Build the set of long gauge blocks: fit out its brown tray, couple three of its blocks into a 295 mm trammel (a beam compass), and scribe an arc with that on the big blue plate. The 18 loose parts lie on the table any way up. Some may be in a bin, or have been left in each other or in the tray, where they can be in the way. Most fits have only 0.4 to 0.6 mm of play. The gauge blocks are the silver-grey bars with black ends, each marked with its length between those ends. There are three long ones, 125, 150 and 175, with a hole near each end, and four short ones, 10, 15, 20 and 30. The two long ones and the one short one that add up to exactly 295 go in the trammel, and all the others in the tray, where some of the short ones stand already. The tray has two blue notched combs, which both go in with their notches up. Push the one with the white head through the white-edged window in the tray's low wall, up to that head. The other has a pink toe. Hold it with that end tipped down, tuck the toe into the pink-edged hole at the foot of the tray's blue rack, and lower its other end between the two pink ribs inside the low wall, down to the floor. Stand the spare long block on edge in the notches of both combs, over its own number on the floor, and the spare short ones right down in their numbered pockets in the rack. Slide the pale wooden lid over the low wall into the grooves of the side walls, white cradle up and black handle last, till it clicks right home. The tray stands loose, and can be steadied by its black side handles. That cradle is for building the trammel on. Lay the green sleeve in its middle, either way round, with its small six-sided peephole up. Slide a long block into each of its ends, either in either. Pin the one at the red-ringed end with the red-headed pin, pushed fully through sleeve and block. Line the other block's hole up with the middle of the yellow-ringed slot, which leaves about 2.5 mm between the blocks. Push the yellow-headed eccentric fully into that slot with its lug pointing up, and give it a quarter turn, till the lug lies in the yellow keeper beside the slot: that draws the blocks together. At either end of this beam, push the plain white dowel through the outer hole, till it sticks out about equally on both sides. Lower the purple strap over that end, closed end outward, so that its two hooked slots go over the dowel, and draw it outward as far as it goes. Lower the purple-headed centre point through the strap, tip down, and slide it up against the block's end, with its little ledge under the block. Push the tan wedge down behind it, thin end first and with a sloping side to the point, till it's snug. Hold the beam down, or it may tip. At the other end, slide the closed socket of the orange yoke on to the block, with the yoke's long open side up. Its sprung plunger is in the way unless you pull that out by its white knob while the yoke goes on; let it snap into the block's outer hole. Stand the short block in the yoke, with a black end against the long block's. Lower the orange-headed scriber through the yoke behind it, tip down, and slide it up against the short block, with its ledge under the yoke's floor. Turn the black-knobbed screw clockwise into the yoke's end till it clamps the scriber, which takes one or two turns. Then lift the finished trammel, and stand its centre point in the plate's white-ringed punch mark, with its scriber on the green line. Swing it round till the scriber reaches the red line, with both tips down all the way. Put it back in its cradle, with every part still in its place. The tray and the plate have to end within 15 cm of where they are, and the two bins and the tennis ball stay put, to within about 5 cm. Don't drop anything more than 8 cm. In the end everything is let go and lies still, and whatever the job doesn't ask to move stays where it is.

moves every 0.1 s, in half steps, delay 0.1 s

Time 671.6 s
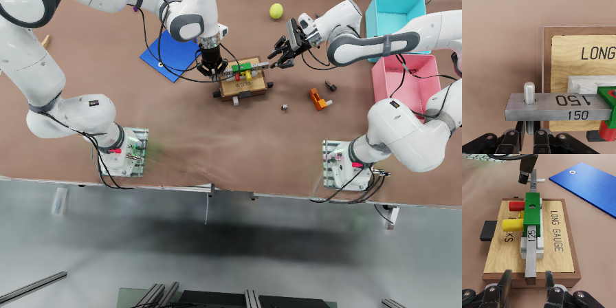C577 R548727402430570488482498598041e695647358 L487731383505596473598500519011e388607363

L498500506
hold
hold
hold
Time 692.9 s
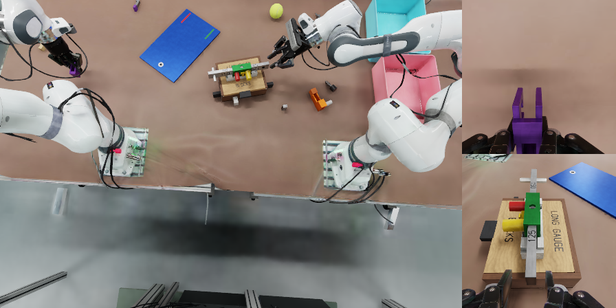C577 R548727402430570488482499598041e695647358 L329739398498598483600501493027e337604312

L557470521508518502490
L561470522510518501490
L566470524510518499490
L576468528512520499490
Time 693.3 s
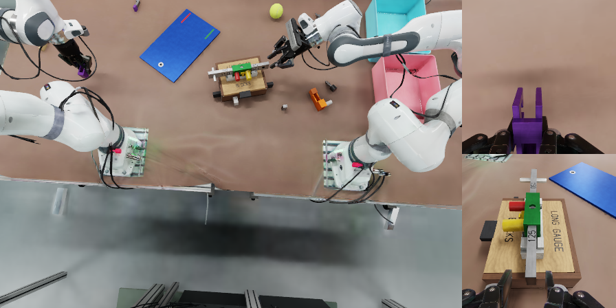C577 R548727402430570488482499598041e695647358 L340738396494598483598502481027e341602310

L562470530512514499490
L568466534512514499490
L574464536514514497490
L586460535514518497490
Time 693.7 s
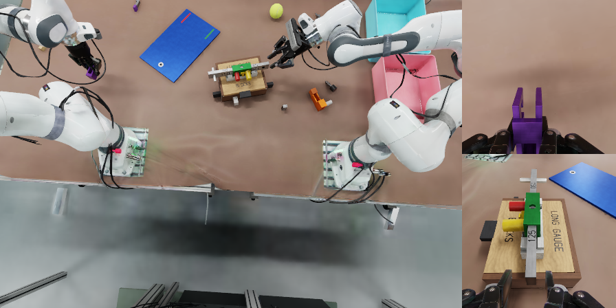C577 R548727402430570488482499598041e695647358 L351737394490598483596504471027e343601310

L574460536514512495490
L578458535514514495490e465522480
L584456535514514495490e459524484
L596454534512518495490
